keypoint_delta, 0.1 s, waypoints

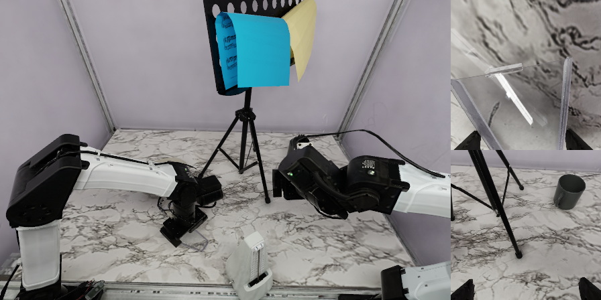R 186 411 392, -4 57 82, 100 -1 6, 94. L -111 617 343, -8 100 4, 65 3 76, 76. Camera 633, 1 64 77, 100 -2 0

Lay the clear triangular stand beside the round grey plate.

R477483466487511482485517494 L501499500489500488510502515
